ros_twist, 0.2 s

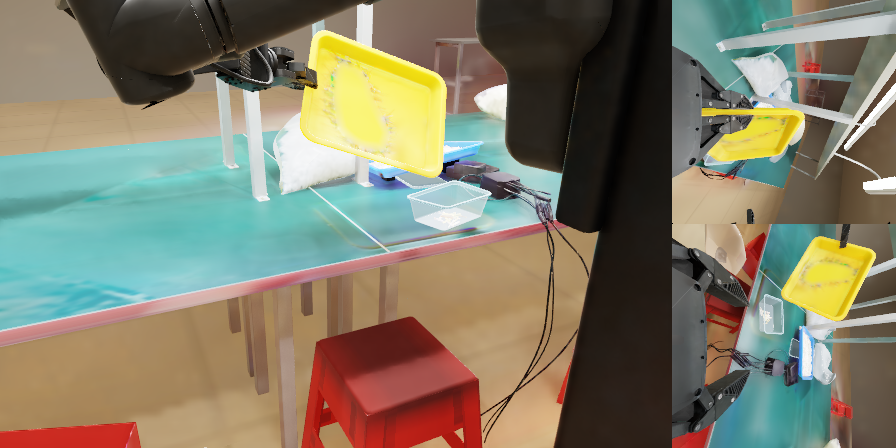R 263 -320 213, 77 25 -58, 29 -96 -4, 108. L 509 157 320, 58 -76 -29, -73 -64 22, 11. Camera -486 532 448, 85 -37 -38, -40 -92 0

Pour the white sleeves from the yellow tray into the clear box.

right_twist: {linear: {x: 0.000, y: 0.000, z: 0.000}, angular: {x: 0.00, y: 0.00, z: 0.00}}
right_gripper: {position: 0.108}
left_twist: {linear: {x: -0.010, y: 0.161, z: -0.166}, angular: {x: -0.20, y: 0.75, z: 0.32}}
left_gripper: {position: 0.000}
